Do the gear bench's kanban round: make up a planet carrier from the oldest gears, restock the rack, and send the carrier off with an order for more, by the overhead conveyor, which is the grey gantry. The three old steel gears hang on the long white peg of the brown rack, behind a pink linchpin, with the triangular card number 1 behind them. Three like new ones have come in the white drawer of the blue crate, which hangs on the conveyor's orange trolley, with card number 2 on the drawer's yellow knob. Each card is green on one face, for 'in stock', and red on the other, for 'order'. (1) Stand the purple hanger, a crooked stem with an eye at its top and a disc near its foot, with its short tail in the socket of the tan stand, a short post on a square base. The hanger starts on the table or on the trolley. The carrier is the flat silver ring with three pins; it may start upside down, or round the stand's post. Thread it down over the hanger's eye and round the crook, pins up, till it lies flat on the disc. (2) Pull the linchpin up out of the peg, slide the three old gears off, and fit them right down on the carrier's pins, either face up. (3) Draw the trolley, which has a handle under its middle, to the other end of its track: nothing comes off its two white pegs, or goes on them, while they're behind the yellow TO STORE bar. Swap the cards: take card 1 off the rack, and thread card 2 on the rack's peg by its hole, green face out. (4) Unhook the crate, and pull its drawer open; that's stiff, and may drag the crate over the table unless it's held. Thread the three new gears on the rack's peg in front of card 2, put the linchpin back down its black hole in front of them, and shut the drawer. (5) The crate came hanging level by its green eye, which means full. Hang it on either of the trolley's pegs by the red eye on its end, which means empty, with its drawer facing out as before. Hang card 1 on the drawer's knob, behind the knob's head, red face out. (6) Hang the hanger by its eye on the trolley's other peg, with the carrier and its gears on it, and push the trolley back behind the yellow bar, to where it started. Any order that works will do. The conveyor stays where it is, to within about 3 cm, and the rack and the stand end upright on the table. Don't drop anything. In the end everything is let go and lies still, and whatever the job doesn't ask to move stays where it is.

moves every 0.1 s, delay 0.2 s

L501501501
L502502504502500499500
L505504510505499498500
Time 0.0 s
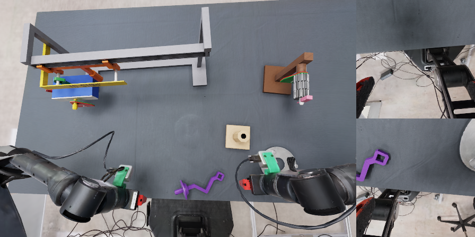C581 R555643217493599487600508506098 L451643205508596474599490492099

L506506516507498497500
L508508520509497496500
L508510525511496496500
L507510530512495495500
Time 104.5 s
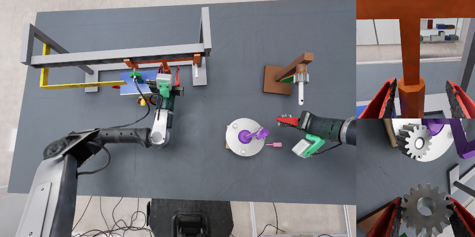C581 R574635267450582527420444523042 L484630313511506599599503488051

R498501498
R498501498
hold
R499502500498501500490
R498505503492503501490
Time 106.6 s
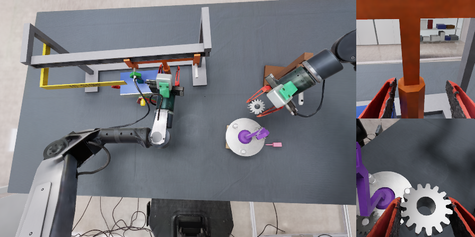C581 R549624274433563460442491581042 L484630313511506599599503488051

hold
hold
R495512494497497501490
R483540477491490503490
R471563460485484505490
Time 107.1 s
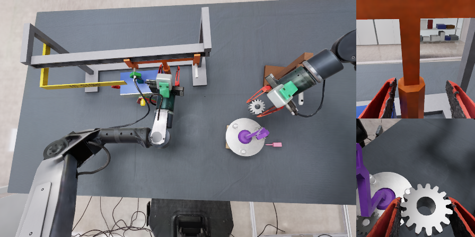C581 R548623274434562459442492581042 L484630313511506599599503488051

R471561457484485505490
R480535472490492503490
R491512488496497502490
R499502497
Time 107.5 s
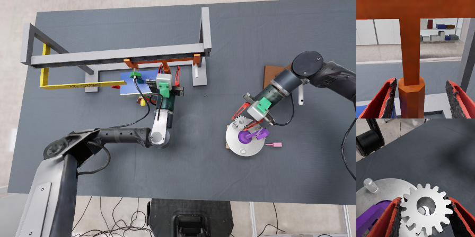C581 R540642262439551439429500571042 L484630313511506599599503488051

R501501498
R501501498
R501501498
R501502499
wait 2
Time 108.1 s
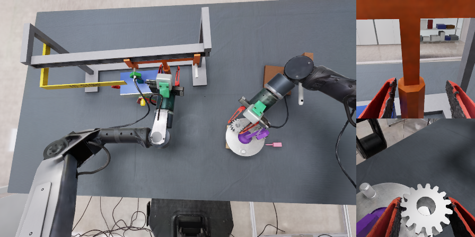C581 R539642262439550439429499571042 L484630313511506599599503488051

hold
hold
R501503501
R502508503501500498490
R502510504
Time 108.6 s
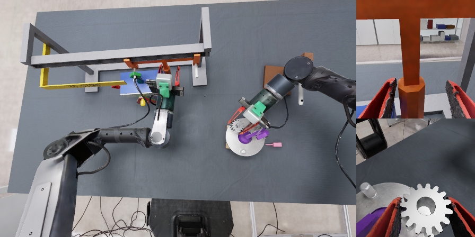C581 R540643262439550439429500571042 L484630313511506599599503488051

R501507502
R499503500
hold
hold
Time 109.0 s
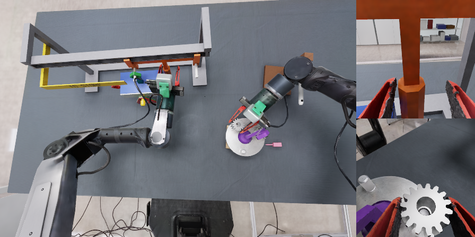C581 R541645263439551439430500571042 L484630313511506599599503488051

hold
hold
hold
hold
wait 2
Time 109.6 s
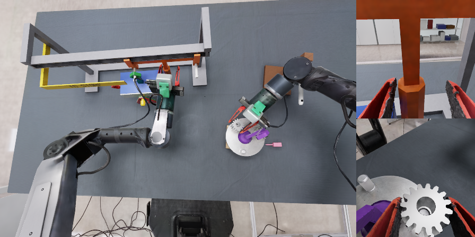C581 R541645263440552439429500571042 L484630313511506599599503488051

R500501500
hold
R500502500
R500503499
R500504499
R500504500
R500503500
R500503500
R500503500
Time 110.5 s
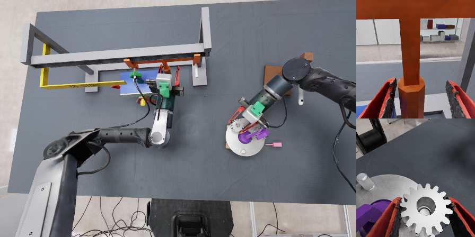C581 R541646263440552439429501571042 L484630313511506599599503488051

R500504500
R500504500
R500504500
R499503500
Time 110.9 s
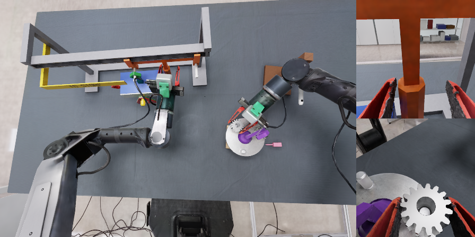C581 R541647263440552439429501571042 L484630313511506599599503488051

R499503500
R500503500
R500504500
R500504500
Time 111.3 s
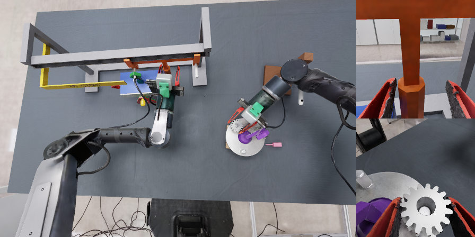C581 R540648263440552439429501571042 L484630313511506599599503488051

R500503500
R500503500
R500503500
R500504500
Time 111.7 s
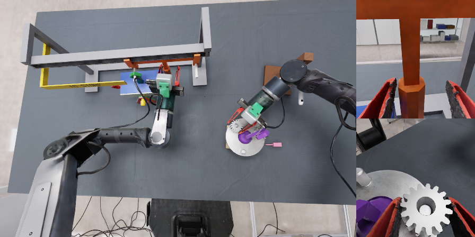C581 R541649263440552439429501571042 L484630313511506599599503488051

R500504500
R500504500
R500503500
R500503500
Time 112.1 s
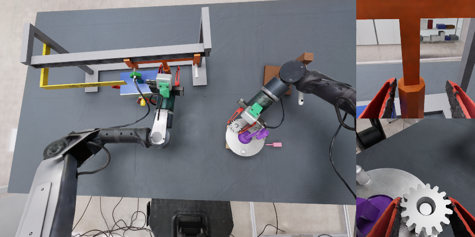C581 R541650263440552439429501571042 L484630313511506599599503488051

R500503500
R500504500
R499504500
R500504500
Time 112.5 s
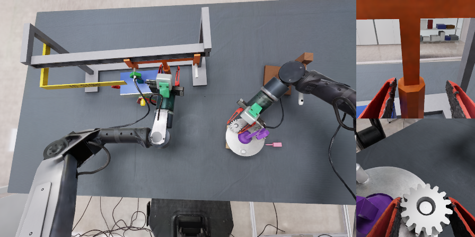C581 R541651263440552439429501571042 L484630313511506599599503488051

R500503500
R500503500
R500503500
R500504500
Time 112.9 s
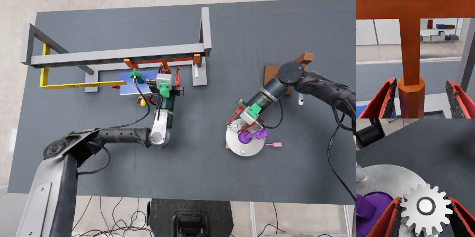C581 R541652263440552439429501571042 L484630313511506599599503488051

R500504500
R500504500
R500503500
R501503500
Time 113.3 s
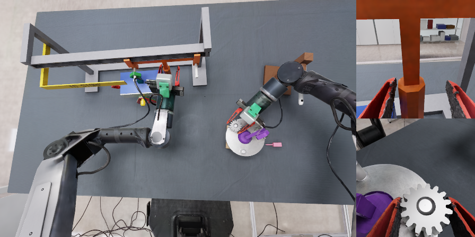C581 R541652263440551439429500570042 L484630313511506599599503488051

R501503500
R501503500
R501503500
R500502500
R500502499
R500502499
R500502500
R500502500
R500502500
hold
hold
R500500500
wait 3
R500500500500500500523
R500500500500500500523
R500499499500499500517
R504500496
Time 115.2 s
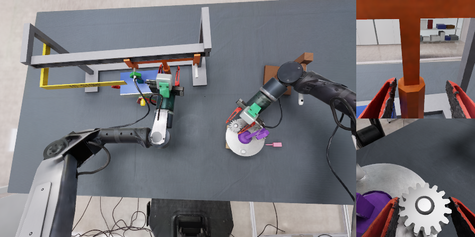C581 R539652264438551441430499572060 L484630313511506599599503488051

R504500496
R504500496
R504500497
R503500499
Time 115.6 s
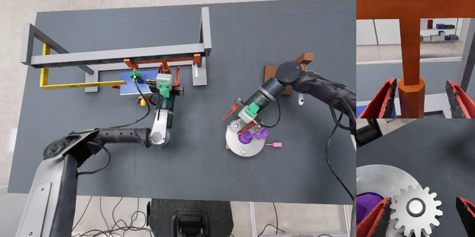C581 R539652264439551440429499571063 L484630313511506599599503488051

R503500499
hold
hold
hold
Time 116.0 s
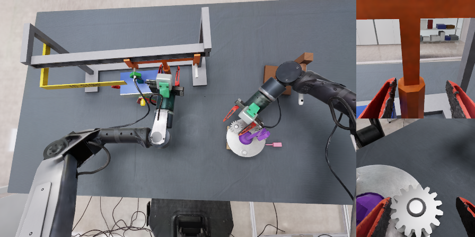C581 R539652263440551439429500570063 L484630313511506599599503488051

hold
R515494513508499499500
R547477542527497496500
R576459566543495492500
R571451563537498493500
R532460537519502498500
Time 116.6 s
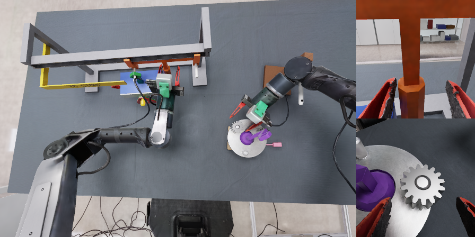C581 R556650273449571452422486562063 L484630313511506599599503488051

R501479516507502502500
R490490507503500503500
R489492506502500503500
R488492506502500503500
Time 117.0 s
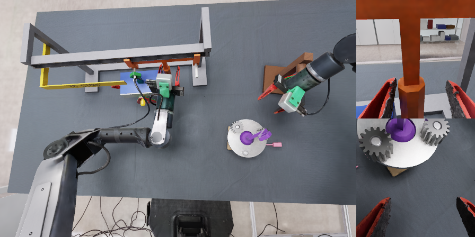C581 R567641281451580464422480560063 L484630313511506599599503488051

R488492506502500503500
R490493505
R493495503
R497497501
R498499501
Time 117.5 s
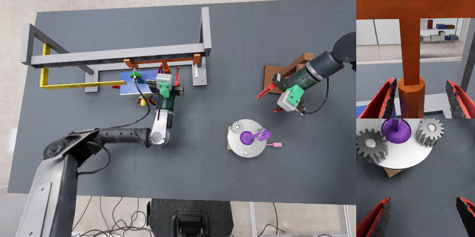C581 R565640282450579465423478559063 L484630313511506599599503488051

hold
hold
R507494503505499499500
R525479511517495498500
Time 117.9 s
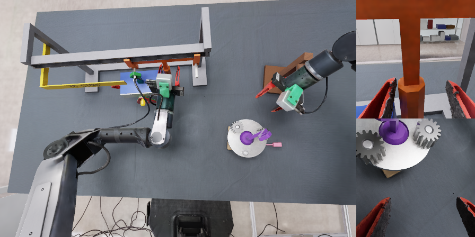C581 R564640282450579465422477559063 L484630313511506599599503488051

R546460519531491496500
R560446522538491494500
R559443518536493493500
R544457510525497495500
